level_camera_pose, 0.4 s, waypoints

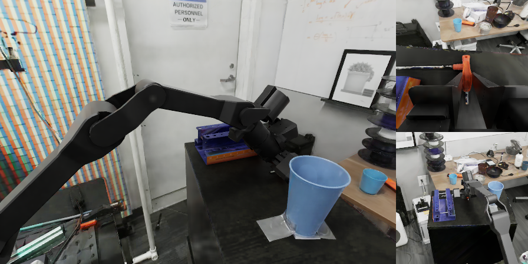R 231 314 441, 65 73 20, 29 0 -96, 15. Camera 337, 0 43 90, 100 1 0
R558578360565573520529500404015

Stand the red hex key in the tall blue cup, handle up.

R555543354576560525539489408000
